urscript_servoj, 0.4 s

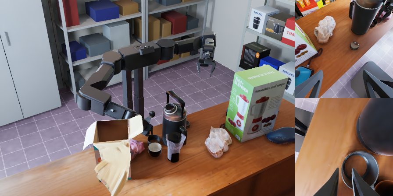R joints -84 46 97 -84 -49 60 21, 550 -174 49, -2 51 -86, 96 25 12, 22. L joints 87 -87 -69 126 102 -3 -56, 456 272 275, 53 -51 -67, -69 -73 1, 68. Torso joints 12. Base. Camera 1726 -858 1235, -72 41 -56, 49 87 0
servoj([-1.4602, 0.8088, 1.6941, -1.4690, -0.8495, 1.0425, 0.3688]) # right
rq_move(198) # right
servoj([1.5125, -1.5135, -1.2096, 2.1979, 1.7726, -0.0461, -0.9840]) # left
rq_move(82) # left
set_torso([0.012])
set_base([0.000, 0.000, 0.0000])

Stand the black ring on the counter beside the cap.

servoj([-1.4080, 0.7849, 1.6904, -1.4553, -0.7992, 1.0126, 0.3397]) # right
rq_move(81) # left
set_base([0.000, 0.000, 0.0006])
